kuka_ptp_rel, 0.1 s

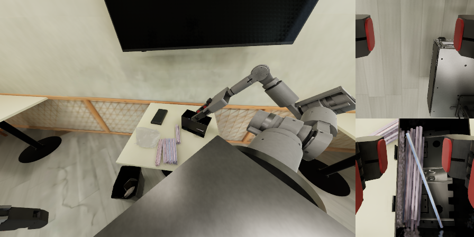R joints 85 -4 -54 -101 99 86 -10, 508 -531 203, 55 21 -81, 37 -93 1, 82. L joints -149 -63 125 -110 -74 133 -66, 459 419 173, -1 -4 -100, 0 -100 4, 106. Torso joints 504. Base. Head -38 42. Camera 121 -34 717, 58 -46 -67, -62 -78 0

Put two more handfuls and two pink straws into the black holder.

R: PTP_REL {A1 0.00, A2 1.11, A3 0.42, A4 0.44, A5 0.93, A6 0.20, A7 0.28}
R: GRIP(106.0)
